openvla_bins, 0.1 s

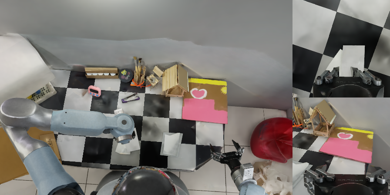R 344 203 1110, -15 -53 83, 98 -16 7, 104. L -98 208 1187, -2 34 94, 97 -22 10, 29. Camera 1233, 2 -34 -94

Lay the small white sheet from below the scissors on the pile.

128 128 128 128 128 128 255 128 128 128 128 128 128 72
